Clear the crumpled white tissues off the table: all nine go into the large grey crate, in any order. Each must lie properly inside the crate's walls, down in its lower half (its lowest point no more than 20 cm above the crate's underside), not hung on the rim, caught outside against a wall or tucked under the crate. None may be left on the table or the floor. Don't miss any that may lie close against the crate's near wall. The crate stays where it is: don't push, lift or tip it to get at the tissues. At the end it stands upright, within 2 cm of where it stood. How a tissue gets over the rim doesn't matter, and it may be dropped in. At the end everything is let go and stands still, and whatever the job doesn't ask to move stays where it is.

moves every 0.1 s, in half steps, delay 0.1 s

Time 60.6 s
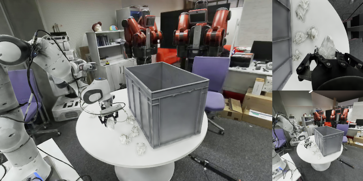C524 R445649442505600502413506451058e373508385

R541346511511516487490
R548344513511516487490
R556344516511516487490
R560344517511518487490
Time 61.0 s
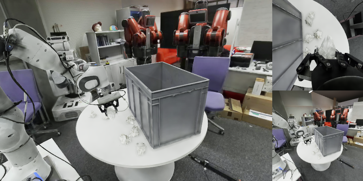C524 R450626442512599506410514460058e361504376

R563346520511518487490
R567348522513518487490
R572352523513518487490
R579354523513518487490
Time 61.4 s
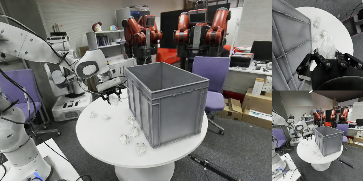C524 R459604443521597510407523470058e355503371

R588360526514518488490
R596364529514518488490
R607374533514516488490
R619386536514516490490
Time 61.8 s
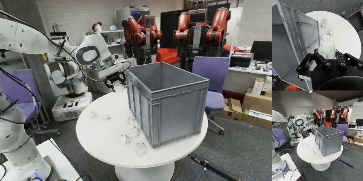C524 R471583444529595514407532481058e354503370

R635404544513514492490
R650420549513514494490
R647444552510512495490
R638462553509508497490
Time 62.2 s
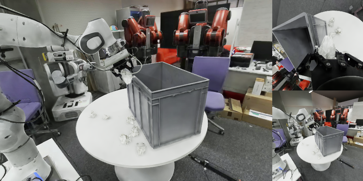C524 R486566445537591517408539492058e360504373

R628472554509506499490
R596482548508504501490
R593484549508504501490
R595486550510502501490
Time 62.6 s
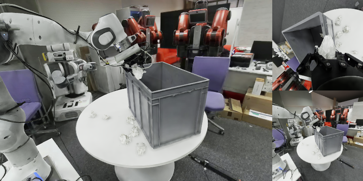C524 R502562448541590517409542497058e371506379

R604486550511502499490
R590492548510502501490
R587500549510500501490
R578504551510498503490
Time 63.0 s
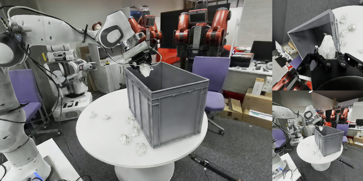C524 R513559449543589517410544501058e379509383

R574504549508498502490
R567504547508496502490
R555504545508496502490
R547506543508494502490
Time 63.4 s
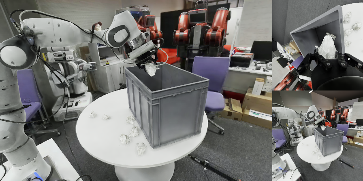C524 R522559451544588517410544503058e386513386

R541506541508494502490
R538506540508494502490
R535506541507492504490
R535508541507492504490
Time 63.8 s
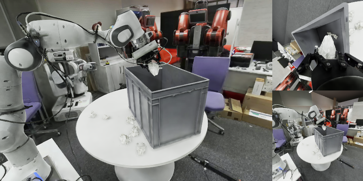C524 R526559451544588517410544504058e390515388

R535508541506492502490
R533510540506492502490
R526510538506492502490
R520510536506492502490
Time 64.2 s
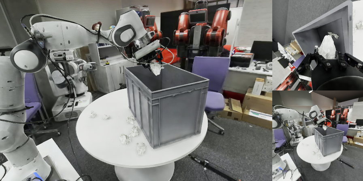C524 R529559452544588517410544504058e393517389

R516508535506490502490
R512508533506490502490
R512508533505490504490
R512508533505490504490
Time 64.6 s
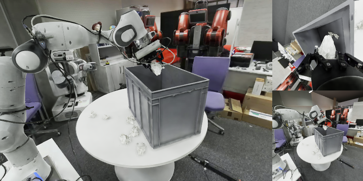C524 R529559453544588517410544504058e394518390

R514506530506492502490
R512502523504494499490
R508498515
R502494507
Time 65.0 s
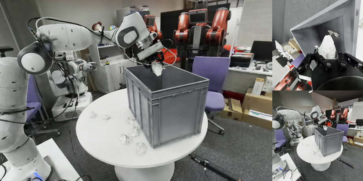C524 R531561456542588521409542502058e397520391

R497492503
R496494501
R494498500
R494500498
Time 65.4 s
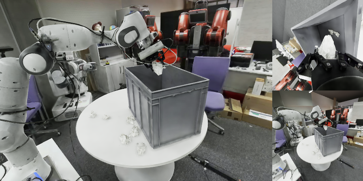C524 R532560457543588521410543502058e397520392

R494500498
R494500498
R494500498
R494500498
R494500498
R494500498
R494500498
R494500498
R494500498
R494502498
R494502498
R496502499
hold
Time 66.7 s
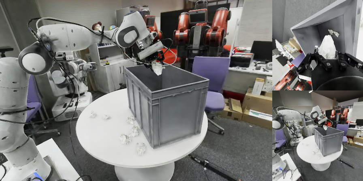C524 R531560457542588522410543502058e397520391

hold
hold
hold
hold
R502498501500502500528
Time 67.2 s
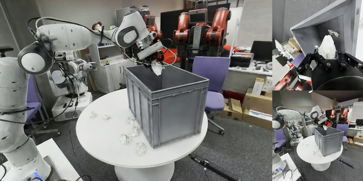C524 R531560457542588521410543502058e396520391

R500498500500502500528
R497498497500502500528
R493498496500502500520
R474500489500502500506
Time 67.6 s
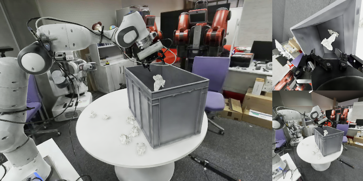C524 R530560457542588521410543501083e396519391

R455500483
R432502476498500499500
R412504467497500501500
R405506463
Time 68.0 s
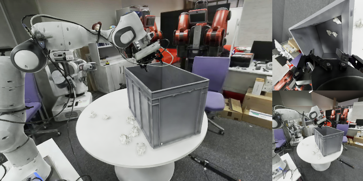C524 R525560455541588522409542501086e391516389

R400512459495500503500
R400516457494500504500
R400520457492500504500
R427516466493500502500
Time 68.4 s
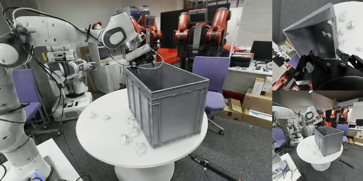C524 R511562451538590522408539499086e380509383

R431520465493500502500
R431526465491500501500
R426530463491500501500
R440522470492500499500
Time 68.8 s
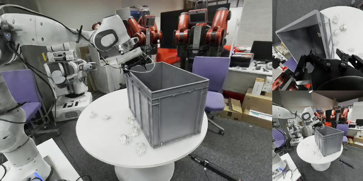C524 R499566447534592520406535497086e371506379

R440526470494500500500
R439532468493500502500
R435542466491500503500
R450532471492500499500
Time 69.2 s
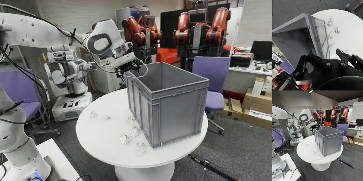C524 R488571443530594518405531495086e364504375

R456540475492500499500
R457546476493498502500
R454558474492498504500
R467544479493498502500
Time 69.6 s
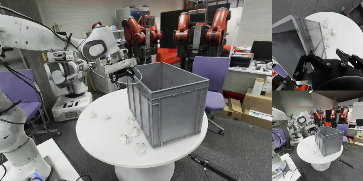C524 R480580440526595515404527492086e359503372

R473550481493498502500
R478556484493496502500
R478568484491496503500
R487552487494496500500
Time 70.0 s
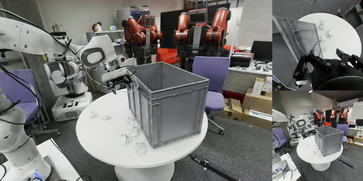C524 R473590438521597513403523491086e358503371

R495556490493494502500
R501564492493494502500
R504576493491492503500
R511564497493494502500
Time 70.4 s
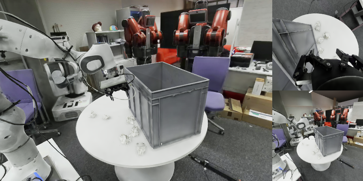C524 R469600436518598511402519489086e358503372

R518572502492494504500
R522578503492492504500
R523588505492492506500
R525572506492492504500
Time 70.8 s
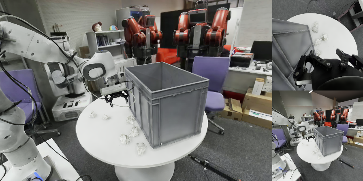C524 R467611435514599508402515487086e362504374

R525576506494494504500
R523578505494494504500
R522588505494492504500
R522572505494494504500
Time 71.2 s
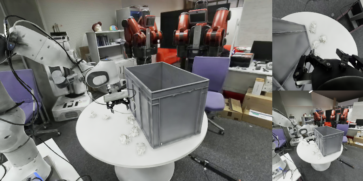C524 R466623435510599506402510484086e368505378

R523576507494494504500
R523580507496494505500
R523590507496494505500
R524574510497494503500
